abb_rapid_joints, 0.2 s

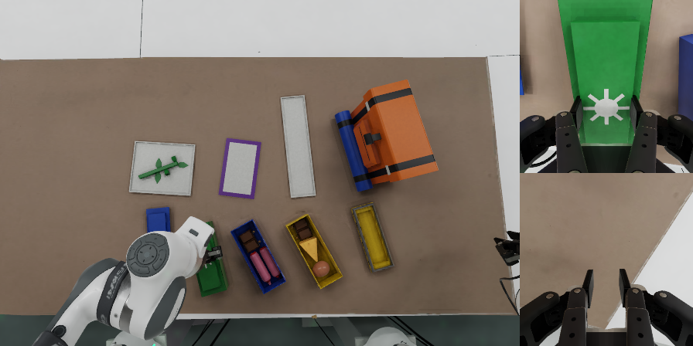R joints -10 -28 -16 -149 -17 128 -41, 371 -602 163, 8 -12 -99, 46 -88 14, 32. L joints -2 -14 -37 -147 -22 126 -34, 310 152 65, -20 -7 -98, 26 -97 2, 50. Camera 450 -11 870, 12 1 -99, -1 -100 -1
T_ROB_R: MoveAbsJ [-10.3,-27.7,-16.3,-148.7,-17.2,127.8,-41.4], vmax, fine, tool0;
T_ROB_R: g_MoveTo 31.6;
T_ROB_L: MoveAbsJ [-1.8,-13.9,-37.2,-146.6,-22.3,126.3,-34.4], vmax, fine, tool0;
T_ROB_L: g_MoveTo 50.5;

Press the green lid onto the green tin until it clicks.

T_ROB_R: g_MoveTo 32.0;
T_ROB_L: MoveAbsJ [-0.9,-8.0,-38.6,-145.9,-19.6,126.7,-35.9], vmax, fine, tool0;
T_ROB_L: g_MoveTo 10.2;
